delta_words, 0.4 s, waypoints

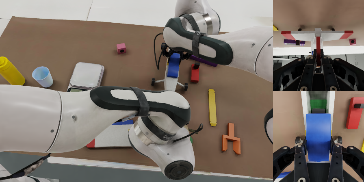R 185 722 569, 0 100 -2, 98 -1 -18, 46. L 145 699 344, 10 58 81, -99 -1 14, 9. Camera 856, 2 87 49, 100 -2 0

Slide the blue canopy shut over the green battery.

R right 11 down 4 away 52 tipaway 1 close 40 L right 1 down 4 near 3 tipnear 1 close 9
